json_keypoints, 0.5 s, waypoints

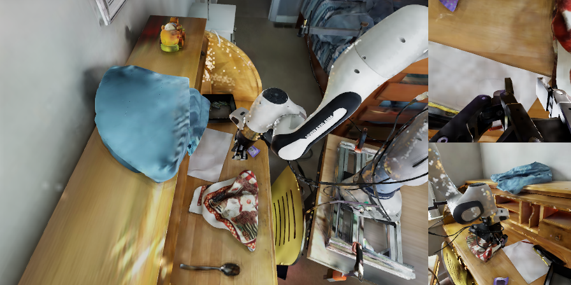R 508 66 124, 25 7 -97, -41 91 -4, 29. Camera 407 527 887, 22 -52 -83, -92 -39 0
{"arm": {"points": [477.4, 58.0, 239.9, 517.5, 44.3, 125.0, 497.6, 88.6, 123.1]}}

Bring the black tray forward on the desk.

{"arm": {"points": [574.9, -129.6, 219.4, 630.2, -151.4, 110.9, 599.6, -100.2, 101.8]}}
